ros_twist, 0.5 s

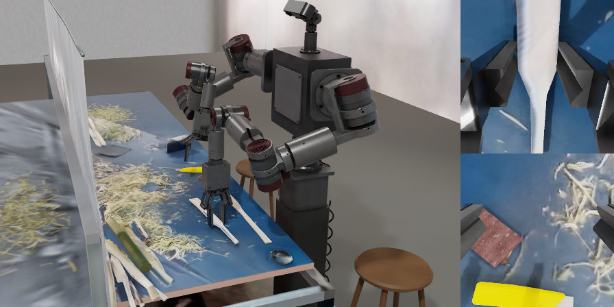R 304 -197 88, 22 13 -97, 96 -19 19, 82. L 349 164 25, 1 2 -100, -100 -9 -2, 30. Camera 851 1678 841, -32 -88 -34, -94 34 0

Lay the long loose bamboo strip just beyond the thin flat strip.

right_twist: {linear: {x: 0.000, y: 0.000, z: 0.000}, angular: {x: 0.00, y: 0.00, z: 0.00}}
right_gripper: {position: 0.083}
left_twist: {linear: {x: -0.100, y: -0.049, z: -0.006}, angular: {x: -0.03, y: 0.02, z: -0.13}}
left_gripper: {position: 0.000}
